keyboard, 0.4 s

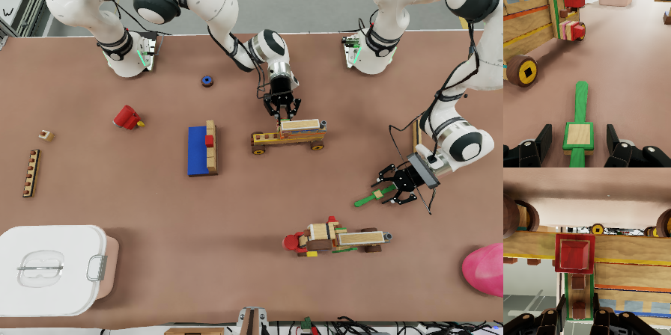R 99 810 475, 5 1 -100, 100 6 5, 32. L 435 918 238, -79 50 -36, -41 1 91, 64. Camera 933, -2 94 35, 100 2 0

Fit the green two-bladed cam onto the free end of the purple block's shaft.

R> x32 L> x1
